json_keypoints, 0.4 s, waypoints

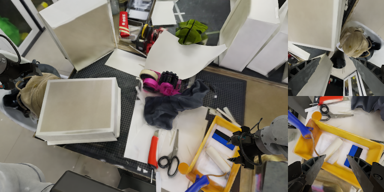R 305 -309 105, -10 26 -96, 99 12 -7, 56. L 325 520 188, 33 -1 -94, -46 87 -17, 83. Camera 103 -37 787, 42 14 -90, 32 -95 0
{"right": {"points": [316.8, -340.7, 220.4, 267.2, -313.5, 107.9, 342.8, -304.4, 102.7]}, "left": {"points": [284.9, 520.9, 301.4, 301.3, 564.7, 179.6, 348.8, 475.4, 197.1]}}

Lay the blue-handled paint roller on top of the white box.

{"right": {"points": [260.2, -311.0, 239.6, 194.5, -290.9, 134.0, 259.2, -249.5, 129.7]}, "left": {"points": [284.9, 521.0, 301.4, 301.3, 564.8, 179.5, 348.7, 475.6, 197.1]}}
